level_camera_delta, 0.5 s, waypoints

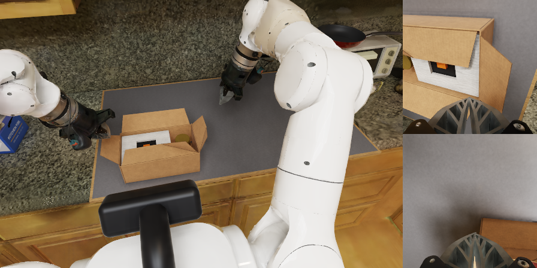R 61 503 677, -31 95 10, 17 15 -97, 0. L -264 503 519, 25 87 42, -92 35 -18, 0. Camera 735, 0 69 72, 100 0 0

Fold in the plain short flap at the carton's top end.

R500500500500500500500 L446519496499499492500
